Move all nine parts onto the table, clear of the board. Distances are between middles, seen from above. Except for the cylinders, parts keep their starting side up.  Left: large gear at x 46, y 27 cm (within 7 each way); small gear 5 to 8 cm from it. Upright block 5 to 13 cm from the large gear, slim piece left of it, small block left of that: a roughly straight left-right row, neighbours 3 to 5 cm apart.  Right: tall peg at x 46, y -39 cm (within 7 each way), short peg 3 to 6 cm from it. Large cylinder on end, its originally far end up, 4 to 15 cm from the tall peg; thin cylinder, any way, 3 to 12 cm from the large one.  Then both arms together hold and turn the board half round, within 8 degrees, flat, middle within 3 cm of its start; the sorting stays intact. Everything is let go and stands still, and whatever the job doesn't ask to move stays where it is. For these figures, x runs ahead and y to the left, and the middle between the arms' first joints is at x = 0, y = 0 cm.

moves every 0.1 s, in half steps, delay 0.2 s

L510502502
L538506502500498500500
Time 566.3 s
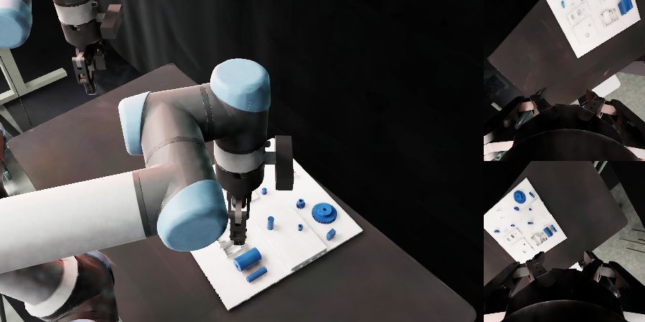C547 R499667367498600498497498400085 L419664461501600499499499400085

L578514505500494500500
L620526503500492500500
L654542502500490500500
L682560493499488502500
L700580486501486503500
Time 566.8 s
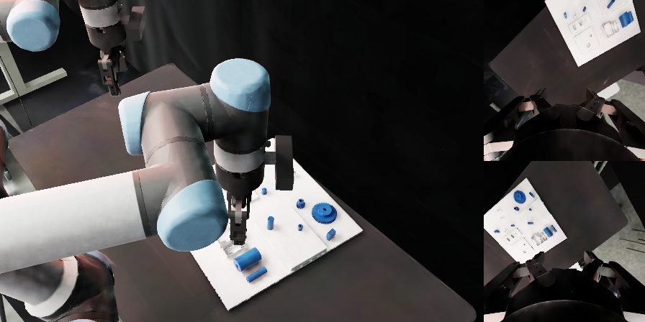C547 R499667367498600498497498400085 L435667462501600499502499400085

L707602474501484503500
L708624461502484501500
L699642451500484500500
L683654442500486500500
L658658439499488502500
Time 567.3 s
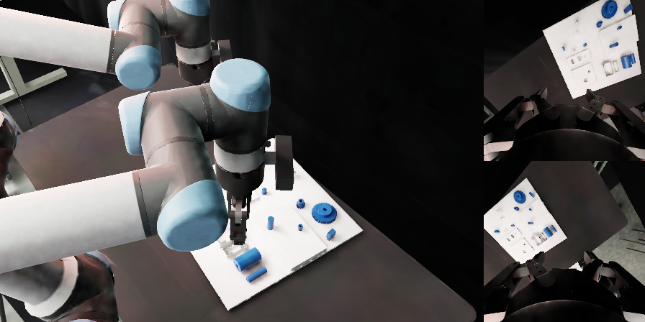C547 R499667367498600498497498400085 L486692456501600499515499401085

L631652438499488502500
L602634444499490502500
L573606454500492500500
L542568470
L517534485
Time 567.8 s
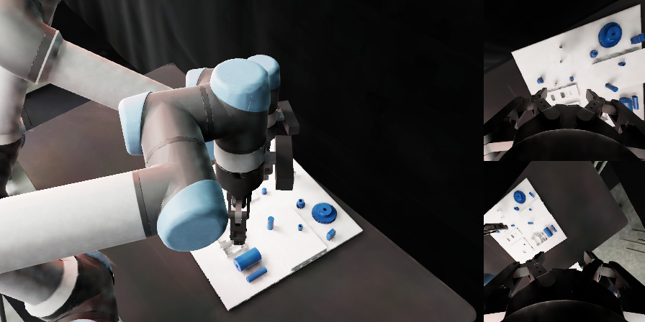C547 R499667367498600498497498400085 L515723444501600499524499403085

L501512496
L499504497
L499504497
L498504499
L496504499
L496504499
L498504499
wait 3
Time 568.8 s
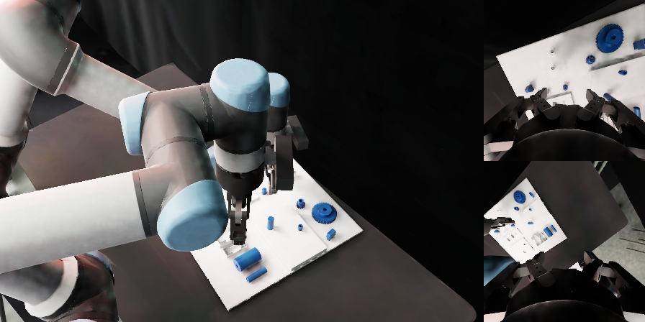C547 R499667367498600498497498400085 L517727442501600499524499403085

hold
L497504501500500500460
L495510502500500500460
L493512501500500500460
L495514502500500500464
L495512502500500500479
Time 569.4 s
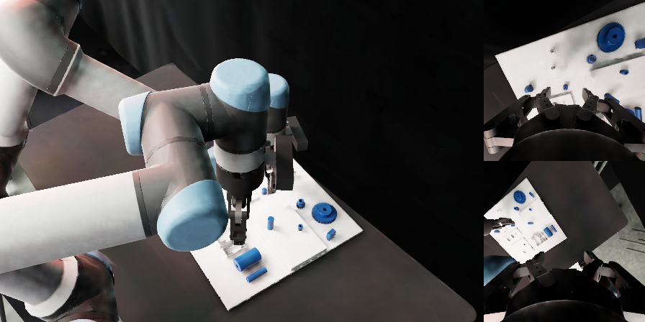C547 R499667367498600498497498400085 L516728442501600499524499403054

L495514502500500500490
L495522502
L497530503
L499534502
L499524502
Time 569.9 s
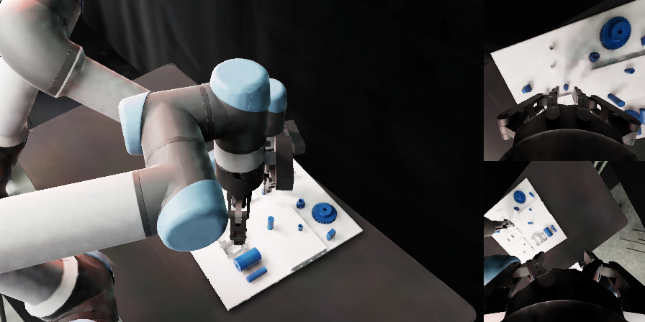C547 R499667367498600498497498400085 L516732442501600499524499403033

L499514502
L499510502
L499508502
L499504502
L499500502500500500467
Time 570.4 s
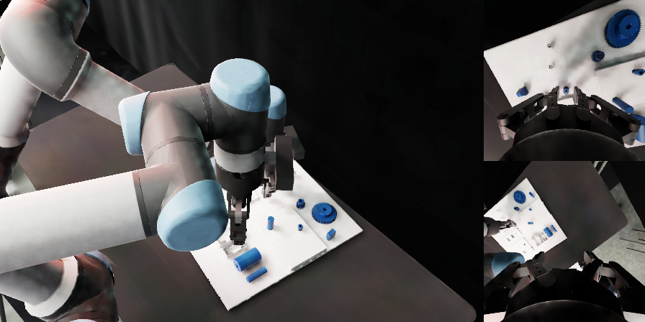C547 R499667367498600498497498400085 L516736442501600499524499403033

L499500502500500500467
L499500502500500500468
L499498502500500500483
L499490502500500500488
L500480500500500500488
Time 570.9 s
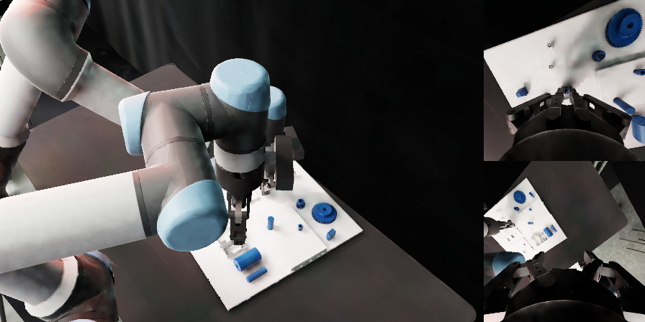C547 R499667367498600498497498400085 L515736442501600499524499403011

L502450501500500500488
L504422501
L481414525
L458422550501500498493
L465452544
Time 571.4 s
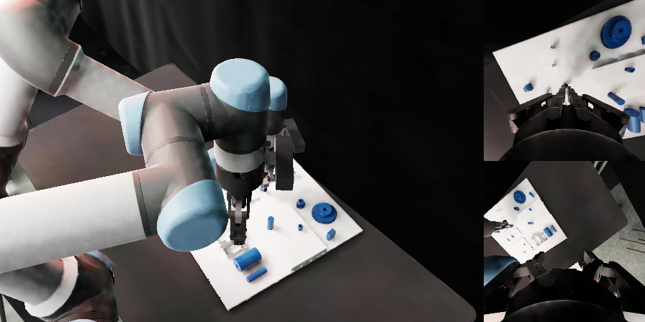C547 R499667367498600498497498400085 L515728443500600499524499403004

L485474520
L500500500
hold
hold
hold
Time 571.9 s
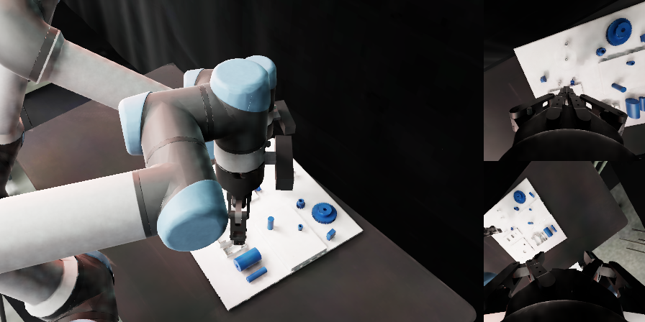C547 R499667367498600498497498400085 L509721449500600500524500403001

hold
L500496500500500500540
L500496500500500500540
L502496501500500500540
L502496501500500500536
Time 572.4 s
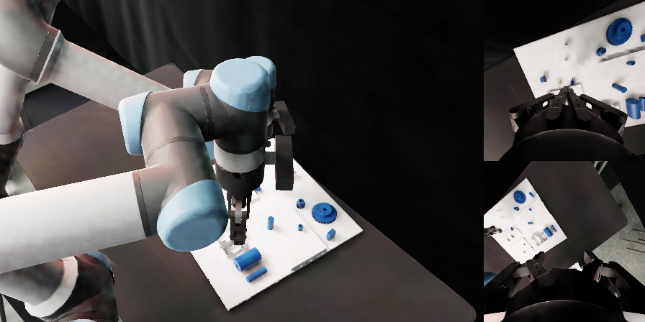C547 R499667367498600498497498400085 L509721449500600500524500403007

L502498501500500500525
L500500500500500500513
hold
hold
hold
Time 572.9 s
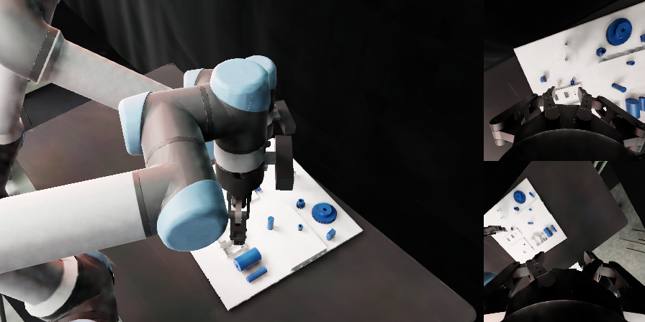C547 R499667367498600498497498400085 L509721449500600500524500403050

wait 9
L503500499
L507504499498500506500
L513510499497500514500
L519516497495500524500
L521522496492500529500
L522522494491500533500
L517524494489498537500
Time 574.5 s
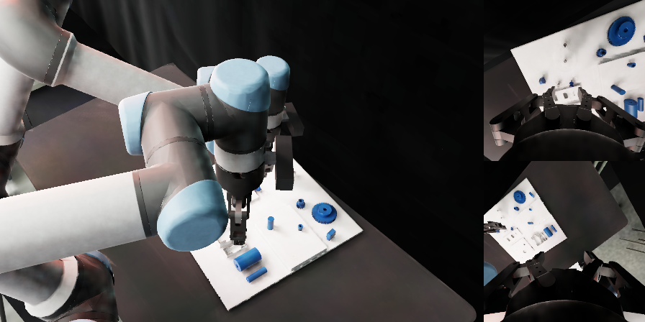C547 R499667367498600498497498400085 L512722448491600497524500403050

L513522494491498539500
L509522495488496540500
L505518493489496539500
L500514494489496539500
L496510494490498535500
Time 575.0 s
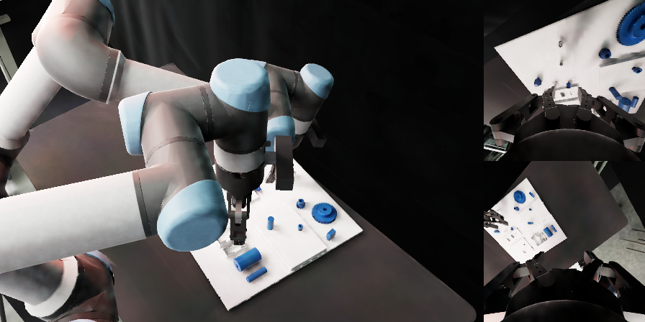C547 R499667367498600498497498400085 L516725447463592489526499403050

L493510495491496533500
L491508494493496527500
L493506495494496521500
L494506498495498513500
L496506499497500507500
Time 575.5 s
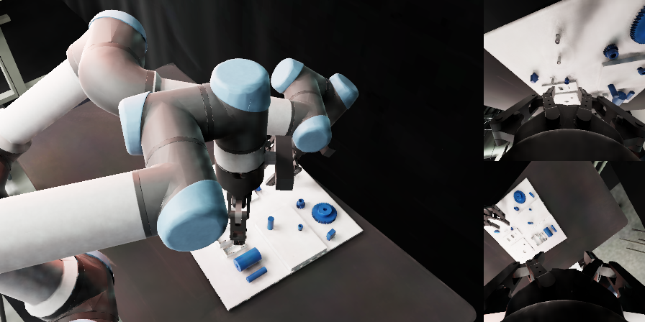C547 R499667367498600498497498400085 L515726445442579482528500404050

L496508500
L498508499
L498508499
L498508499
L498504499
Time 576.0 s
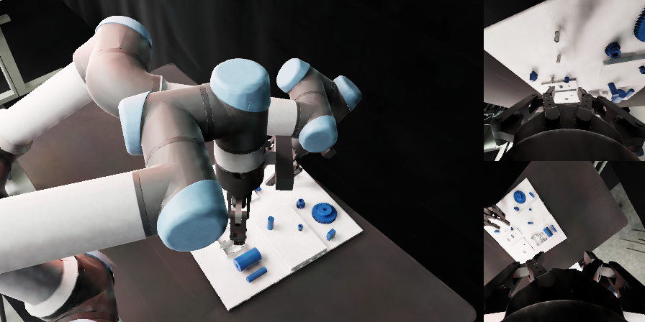C547 R499667367498600498497498400085 L515726445439577481529499404050

L498504499
hold
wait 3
L493510497498502506478
L486520497497506512478
L483526495496508516479
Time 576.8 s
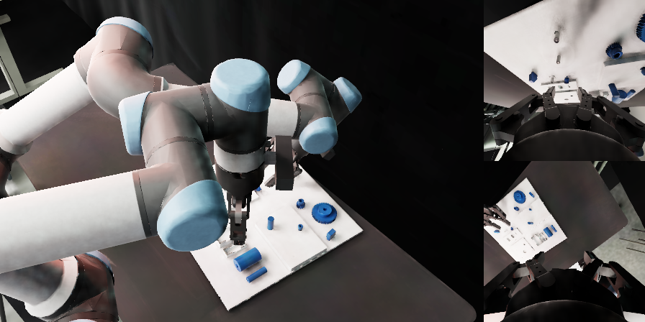C547 R499667367498600498497498400085 L515727445438576481529499404050

L489518496497506512493
L497520497
L501524498
L503530499
L501522498
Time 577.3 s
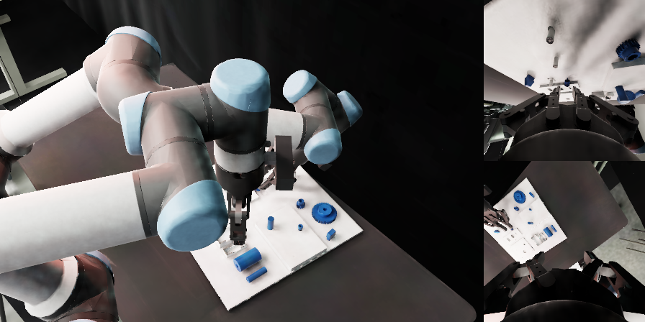C547 R499667367498600498497498400085 L512733445431570482525499403028

L501514498
L501506498
hold
L500502500500500500472
L500500500501500498472
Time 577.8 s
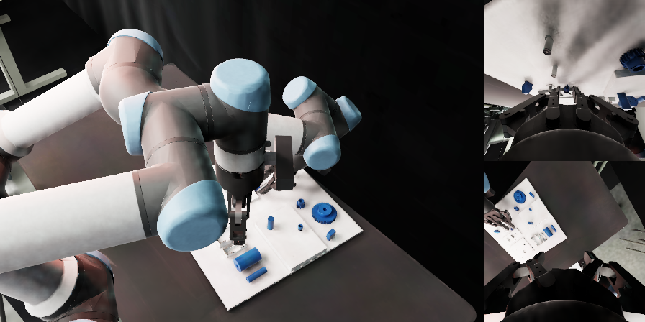C547 R499667367498600498497498400085 L512736444431570482525499403028

L501498498501500498473
L500496500500500500488
L500486500500500500488
L500478500500500500488
L500438500
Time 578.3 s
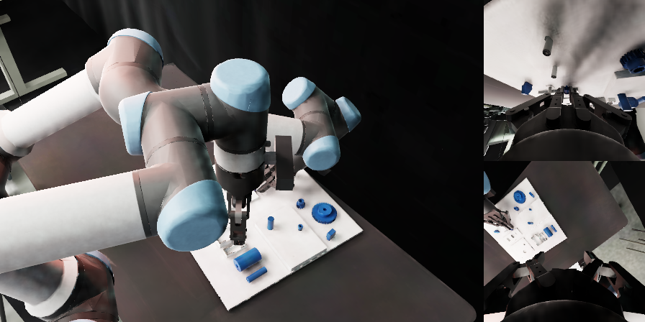C547 R499667367498600498497498400085 L512736444432571482525499403012

L500400500
L493406512509498484490
L485440522515494469490
L475464531521492459490
L477462531521492459490
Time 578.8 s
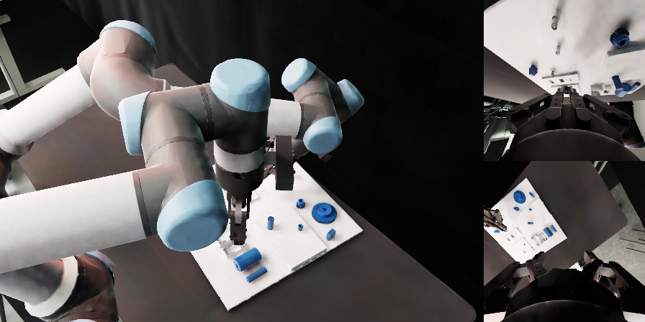C547 R499667367498600498497498400085 L511723445435574483526501403012

L474464533523492460490
L476464533521492459490
L475464535520490461490
L473464534520490461490
L473464534520490461490
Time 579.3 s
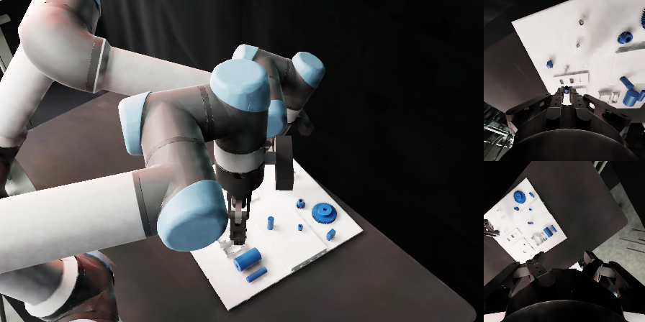C547 R499667367498600498497498400085 L505717453465593495534508406012

L473464534521492459490
L475466535521492459490
L473464534523492460490
L483476521514494476490
L493484508506496490490
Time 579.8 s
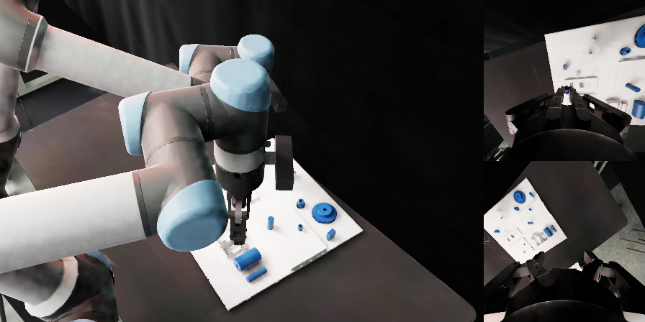C547 R499667367498600498497498400085 L499711459492599508542511410012

L502494501
L502494501
L502494501
L502494501
L500494500
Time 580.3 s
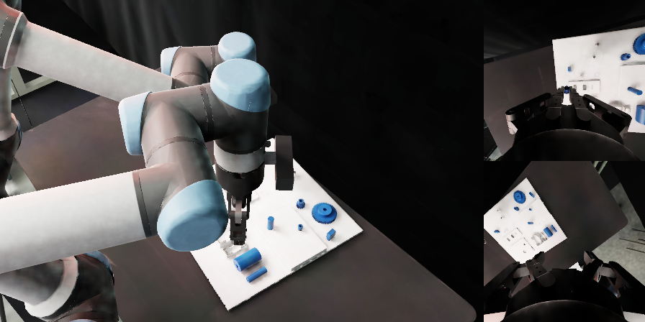C547 R499667367498600498497498400085 L498709461499599512545511411012

L500496500
L500496500
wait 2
L501500503
L503506510499500497490
L504514517499500493490
L504524527499498491490
L503534536500498489490
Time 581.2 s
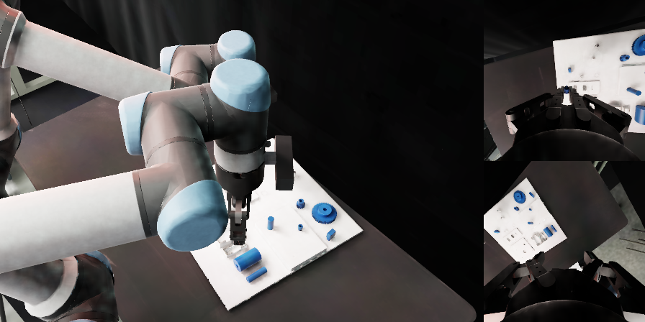C547 R499667367498600498497498400085 L498709462501599512545511411011

L502542544500496489490
L499548551500496485490
L496552559500494483490
L490556567501494481490
L486556572501494481490
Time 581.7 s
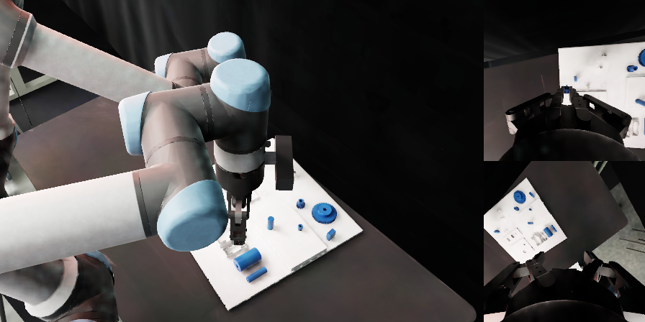C547 R499667367498600498497498400085 L500715471511599513548506413011

L480556576504494480490
L473554578505494478490
L465552581505494476490
L456548582505494476490
L448544580507494477490
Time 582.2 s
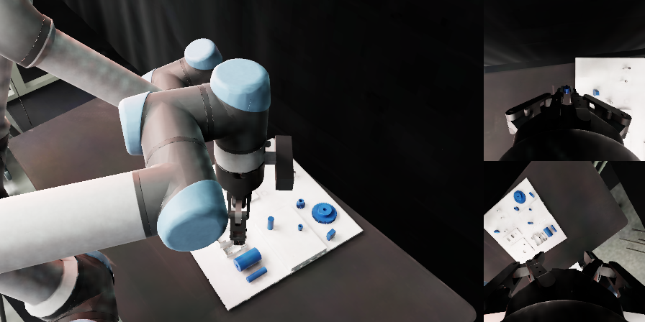C547 R499667367498600498497498400085 L496726490530594517553498415011

L440540579510494476490
L433534576512492477490
L425528573513492477490
L417522566513492477490
L413516562515494478490
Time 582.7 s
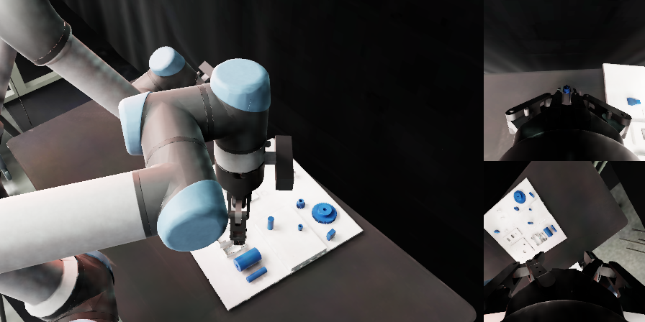C547 R499667367498600498497498400085 L484732508547584527557494418011

L409510554515494478490
L408506547516494481490
L406500540516492481490
L409496534518492483490
L411492529517492485490
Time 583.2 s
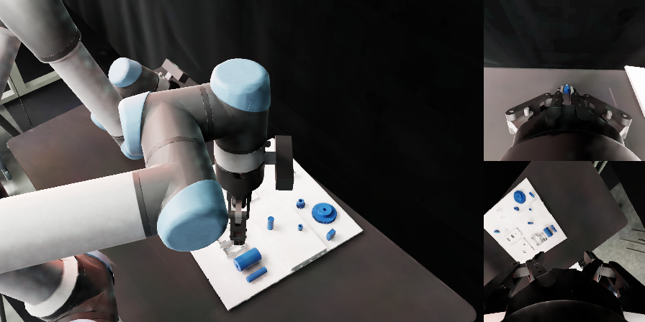C547 R499667367498600498497498400085 L466733520558571539560494420011

L414492521516494487490
L419490515513494488490
L425490511513496490490
L435490506512496492490
L442492505511496494490
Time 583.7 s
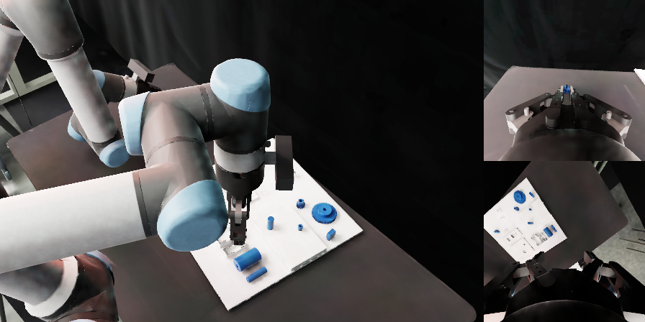C547 R499667367498600498497498400085 L447729526564558551564497423011

L454494501509496495490
L463496500506498496490
L477500499
L487504499
L494506498
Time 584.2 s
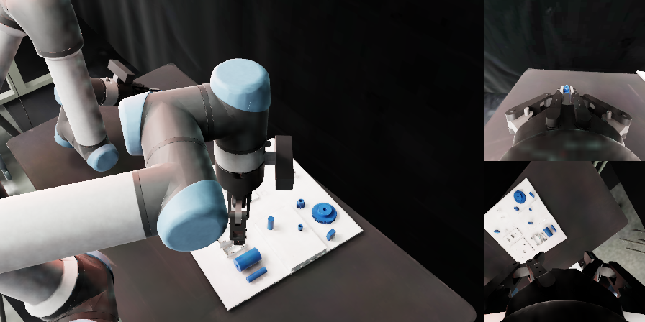C547 R499667367498600498497498400085 L437726527565550557566499425011

L495506496
L495506496
L496504499
hold
hold
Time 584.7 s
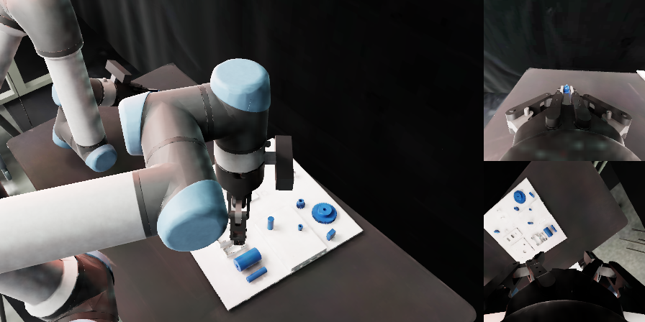C547 R499667367498600498497498400085 L436726526565550557566499425011

hold
R508506507
R527522524
R551548551
R570576578
R575604602501500498500
R571628617
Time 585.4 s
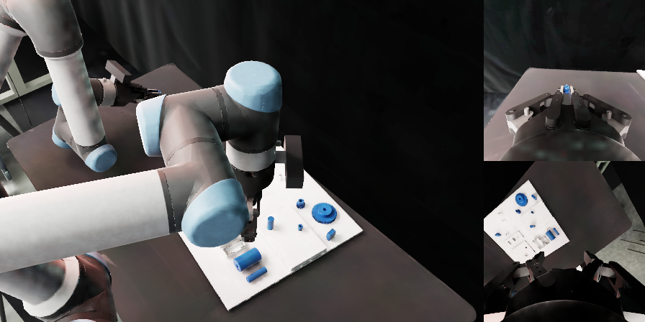C547 R505672372498600498497498400085 L436726526565550557566499425011

R557646626503500497500
R539654628
R517650617
R503638600
R493610577
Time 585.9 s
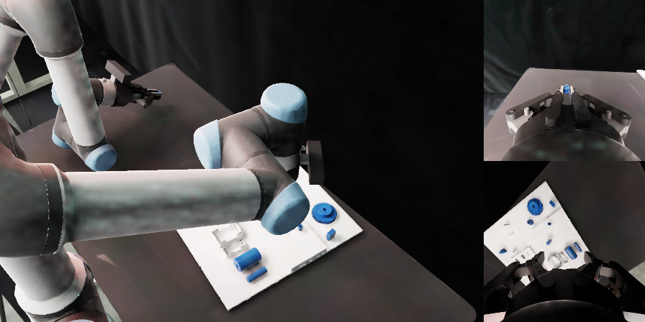C547 R519703399500600499497499400085 L436726526565550557566499425011

R491572548
R494532521
R498508506
hold
hold
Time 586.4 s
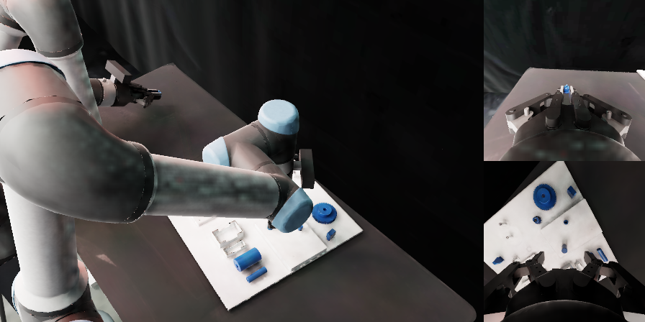C547 R518721412500600499497499400085 L436726526565550557566499425011

hold
R499506502501500498460 L500510500
R500508500501500498460 L500520500
R498510499500500500460 L502528501
R499510497500500500467 L502526501
R499520497500500500482 L502526501
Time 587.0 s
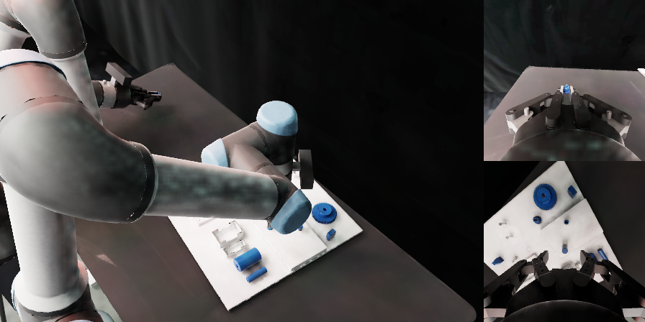C547 R518722412501600499497499400061 L436729526565550557566499425011

R501528498500500500492 L502524501
R501534498 L503524503
R503534499 L503524503
R501524498 L503516503
R501516498 L504510501
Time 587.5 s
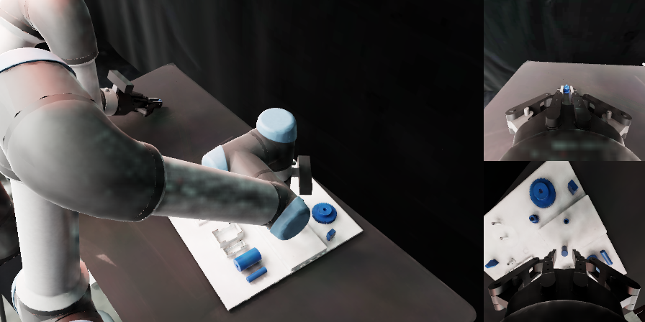C547 R518727412500600499497499400036 L435735526565551557566499425011

R501508498 L504506501
R503506499 L504504501
L504502501
R501502498500500500464 L504498501501498498519
R500502500500500500464 L504498501501498498519
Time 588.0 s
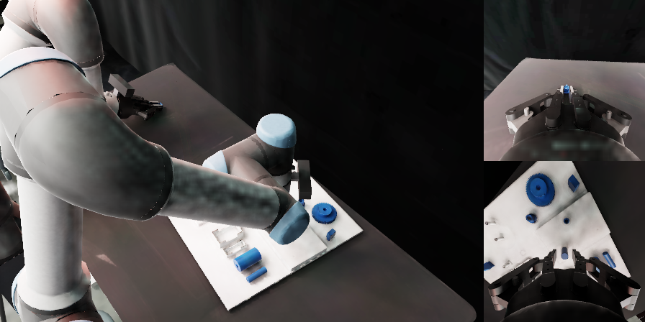C547 R518730412500600499497499400036 L435738526565551557566499425011

R500500500500500500465 L504496501500500500519
R502498501500500500481 L504496501500500500511
R502490501500500500486 L494486493
R502480501500500500486 L486478488
R500436500500500500486 L481434484
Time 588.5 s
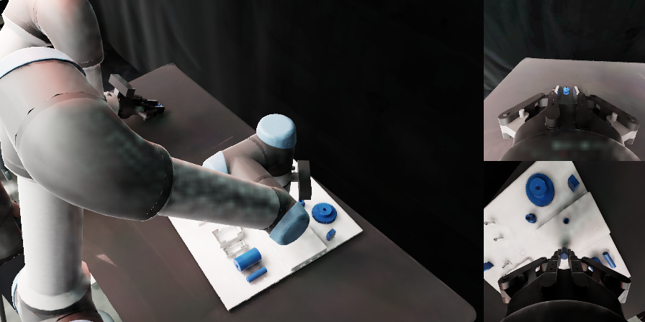C547 R518730412500600499497499400015 L436738526565551557566499425031

R502398501 L482394486
R525392476 L516390472491504511500
R547416452 L548418455481506525500
R541456458 L547458463485504522500
R518478483 L519478484494500509500
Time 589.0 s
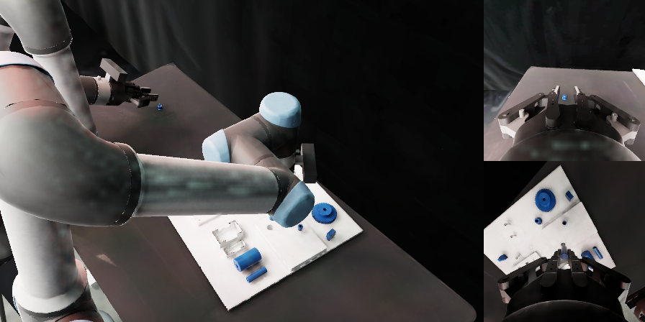C547 R520714409500600499497499400015 L435722522563555554566499425031

R502496501
R502496501
R502496501
R502496501
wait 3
R519504486
R568520448
R627540394
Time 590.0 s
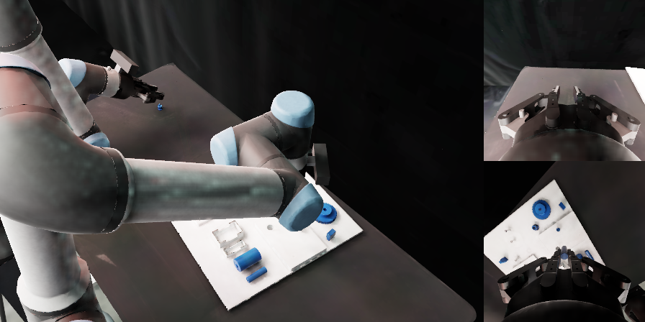C547 R524710405500600499497499400015 L439718518560562551565500424031

R663558342
R660562317
R631558324
R583540374
R537522440
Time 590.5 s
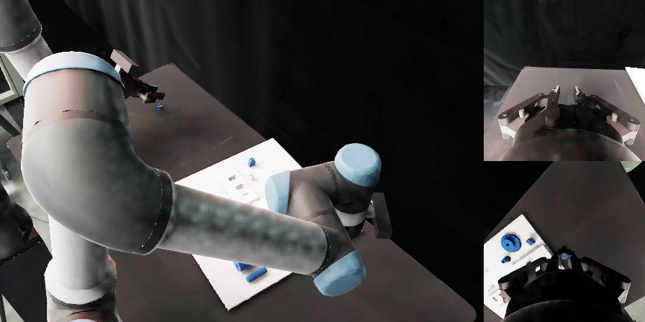C547 R553720376500600499497499400015 L439718518560562551565500424031

R509508484
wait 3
L503502499
L515506500497502503500
L531514497493504506500
L551522497488504508500
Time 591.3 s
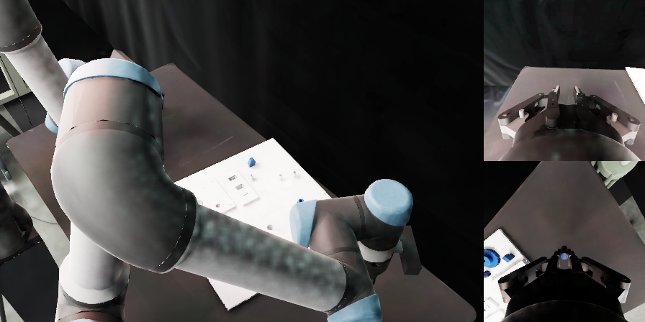C547 R560724365500600499497499400015 L439718518560562551565500424031

L568528491485506509500
L582532488483506510500
L592536481481508514500
L599536473478506517500
L607536465477508519500
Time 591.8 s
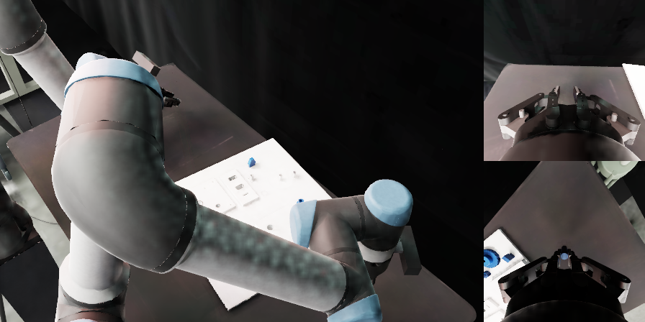C547 R560724365500600499497499400015 L453724516557571542562497422031

L608534457477508521500
L609530449478508523500
L606524441479506526500
L602518433479506526500
L594514428481506527500
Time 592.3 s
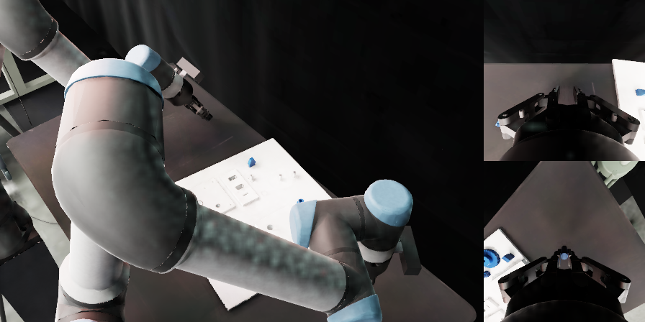C547 R560724364500600499497499400015 L479731506543587523558493419031

L587506423481506527500
L578500419482506527500
L570494418484506528500
L559490418487506527500
L551486421490504526500
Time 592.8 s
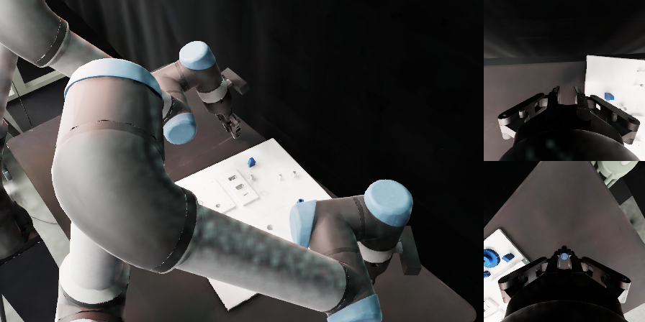C547 R560724364500600499497499400015 L496732490526596510556493418031

L541484426490502524500
L534484432491502522500
L526484441493502519500
L519486452496502516500
L514490465497502512500
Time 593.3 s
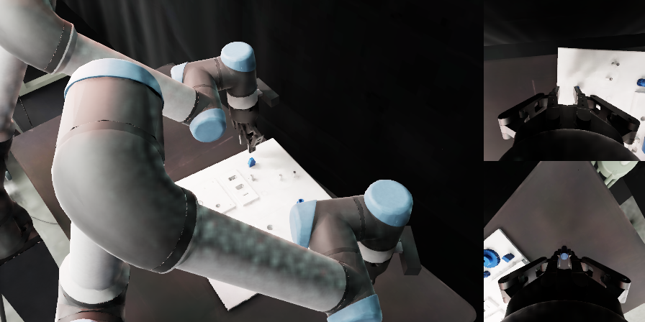C547 R560724364500600499497499400015 L506727471505600501555498416031

L509496478498502506500
L506500491
L503502497
hold
hold
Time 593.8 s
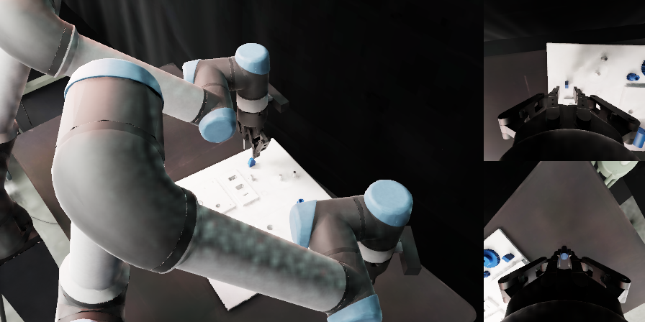C547 R560724364500600499497499400015 L507726467500600499554499416031

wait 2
R500506500 L502514501500498500500
R500514500 L500526500500496500500
R500518500 L500534500500494500500
R500520500 L496536500499492502500
R500518500 L496536500499492502500
R500518500 L496538500501494503500
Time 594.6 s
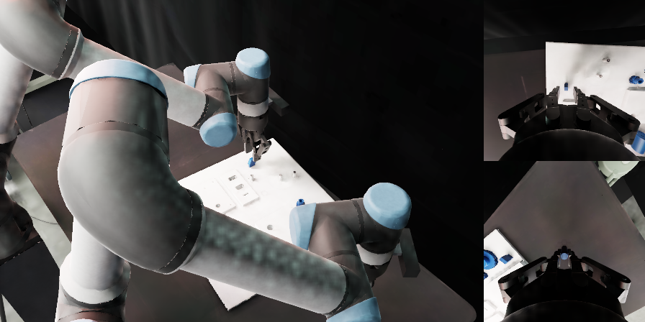C547 R560726364500600499497499400015 L508729467501600499556499417031

R500516500 L496528500
R500514500 L496520500
R500508500 L496510500
R500504500 L496508499
R500502500500500500519 L496506499500500500469
